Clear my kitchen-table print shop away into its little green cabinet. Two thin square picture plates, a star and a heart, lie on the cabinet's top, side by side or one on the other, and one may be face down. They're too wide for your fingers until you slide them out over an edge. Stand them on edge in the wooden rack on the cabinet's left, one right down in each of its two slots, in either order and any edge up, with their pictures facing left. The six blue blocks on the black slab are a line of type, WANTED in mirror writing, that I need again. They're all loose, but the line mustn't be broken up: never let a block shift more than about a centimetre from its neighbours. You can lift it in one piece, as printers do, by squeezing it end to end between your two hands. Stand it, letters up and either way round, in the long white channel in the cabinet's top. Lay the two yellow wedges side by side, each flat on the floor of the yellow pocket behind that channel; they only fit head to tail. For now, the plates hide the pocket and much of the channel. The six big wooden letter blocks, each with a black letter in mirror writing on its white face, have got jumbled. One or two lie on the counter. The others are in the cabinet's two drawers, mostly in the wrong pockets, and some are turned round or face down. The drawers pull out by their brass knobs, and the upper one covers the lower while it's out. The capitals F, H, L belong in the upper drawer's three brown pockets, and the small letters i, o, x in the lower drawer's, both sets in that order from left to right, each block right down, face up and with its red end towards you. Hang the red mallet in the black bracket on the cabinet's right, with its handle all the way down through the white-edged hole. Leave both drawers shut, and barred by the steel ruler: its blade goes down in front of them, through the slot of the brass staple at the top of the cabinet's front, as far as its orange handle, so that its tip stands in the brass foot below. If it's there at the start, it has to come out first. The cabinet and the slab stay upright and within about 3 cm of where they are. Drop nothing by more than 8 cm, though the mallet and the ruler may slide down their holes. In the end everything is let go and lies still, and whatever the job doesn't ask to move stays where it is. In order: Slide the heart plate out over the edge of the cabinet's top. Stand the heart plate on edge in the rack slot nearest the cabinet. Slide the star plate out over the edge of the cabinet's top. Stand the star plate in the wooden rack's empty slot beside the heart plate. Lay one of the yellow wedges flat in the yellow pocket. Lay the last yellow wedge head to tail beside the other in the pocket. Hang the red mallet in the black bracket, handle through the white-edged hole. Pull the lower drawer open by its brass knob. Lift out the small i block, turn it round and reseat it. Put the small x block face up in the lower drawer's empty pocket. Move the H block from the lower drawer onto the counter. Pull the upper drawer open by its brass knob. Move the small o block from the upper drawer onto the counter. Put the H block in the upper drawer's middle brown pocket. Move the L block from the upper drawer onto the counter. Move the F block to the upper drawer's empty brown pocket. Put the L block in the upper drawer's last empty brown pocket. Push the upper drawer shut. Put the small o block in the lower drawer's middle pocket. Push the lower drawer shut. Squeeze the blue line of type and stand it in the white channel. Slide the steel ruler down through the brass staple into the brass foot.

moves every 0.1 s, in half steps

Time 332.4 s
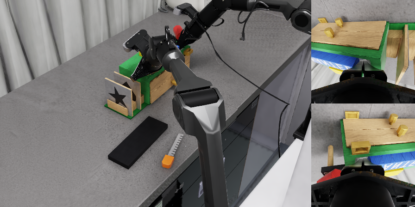C540 R518677540440579511455478414000 L494674506480575563429533438000

R501500507 L495504497
R501500504 L499504498
L499504498
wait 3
R503496503 L497498497
R504490505 L495492494
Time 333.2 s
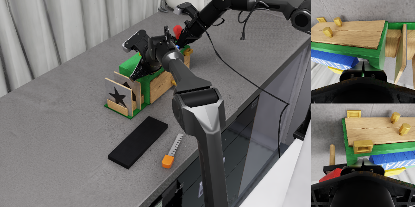C540 R518677542440579512454478414000 L493674506479575563429533437000

R508476509 L492480491
R509466511 L491468486
R509452508 L491450486
R508446504 L490434488
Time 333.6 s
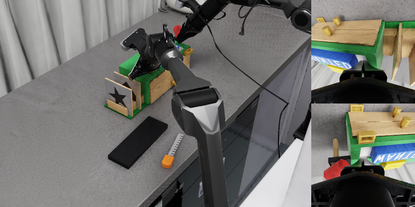C540 R519671544439578513454478414000 L492672504479576561430531436000

R504444499 L494424492
R505446496 L501420502
R529474491498504494500 L515448480497514503500
R557502486498506491500 L524482454488526507500
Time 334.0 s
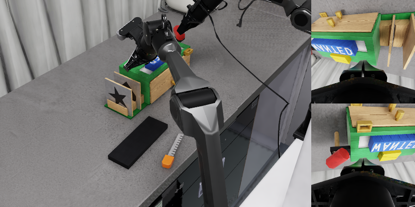C540 R521664544440579513454479414000 L490664501479578559428529437000

R577516485499508490500 L530504436482536510500
R582518486502510490500 L532506432483540511500
R581516487504510492500 L532508432486540509500
R578518487505510493500 L532512432488540507500
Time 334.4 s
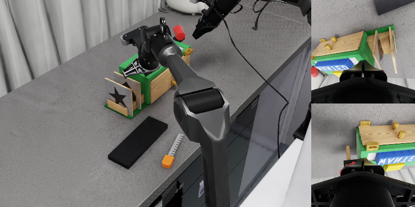C540 R534667541446582516449483416000 L494667487486583553414517451000

R578522487505510493500 L533520433488540505500
R578524490505510493500 L533524436488538505500
R578524490505510493500 L534526438490538503514
R578526490505510493500 L532530439491538502507
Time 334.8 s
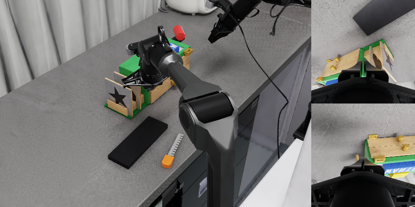C540 R548670539449583522444487418000 L497671474493587548405509470006

R578524490506510495500 L534532440492538499518
R579524488506510495500 L534536440493538498515
R579524488509512495500 L534538440493536495528
R578524490510512497500 L535542442493536495521
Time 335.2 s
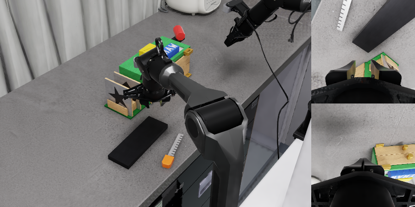C540 R561671536450582529440492421000 L501676461501590544401506490036

R579524491510512497500 L533540443496534495522
R579524491509514498500 L533540443496534495513
R576526491510514499500 L531538443498532494506
R576526491512514498500 L531538443499530493500
